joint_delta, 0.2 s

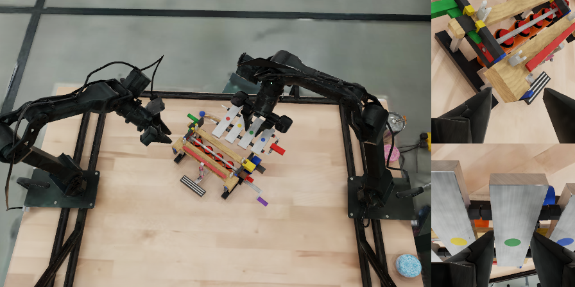R joints -33 120 112 -82 -26 90, 154 -82 175, -39 23 -89, -54 -84 1, 28. L joints 48 81 47 -32 44 15, 138 172 148, -25 -72 -65, -85 -16 50, 42. Camera -305 29 1070, 42 0 -91, 3 -100 2

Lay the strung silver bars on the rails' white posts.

R558548584508483594472 L500500500500500500501
